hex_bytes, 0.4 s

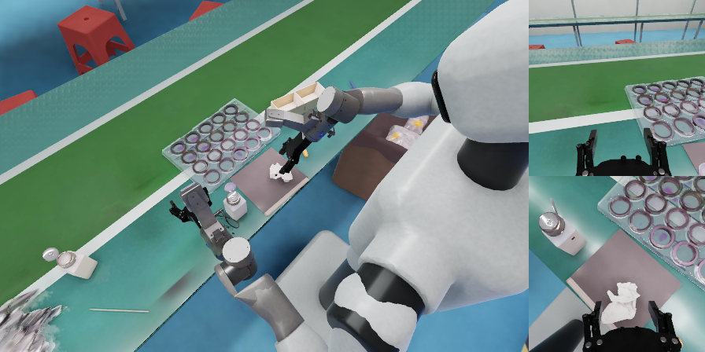R 59 716 504, -48 88 -5, 3 7 100, 70. L -211 680 360, -59 28 76, 79 -1 62, 70. Camera 821, 0 85 53, 100 0 0

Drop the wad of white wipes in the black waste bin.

8028058067FD7D47F3000800800800800800800000
